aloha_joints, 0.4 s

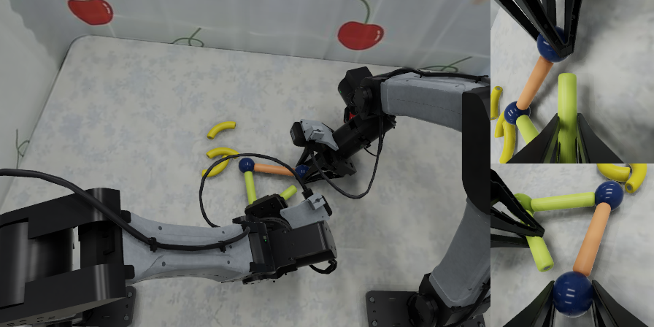R joints 16 115 67 -52 -46 -82, 260 -108 39, -32 66 -68, 95 18 -26, 34. L joints -77 112 60 -14 -42 -6, 195 -52 36, 72 -15 -68, -64 -52 -56, 16. Camera -11 2 696, 40 2 -92, 2 -100 -1
[-1.351, 1.954, 1.045, -0.253, -0.730, -0.111, 0.17, 0.287, 2.003, 1.164, -0.904, -0.802, -1.439, 0.35]

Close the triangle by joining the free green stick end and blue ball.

[-1.347, 1.967, 1.055, -0.251, -0.739, -0.117, 0.00, 0.312, 1.970, 1.169, -0.910, -0.686, -1.389, 0.00]
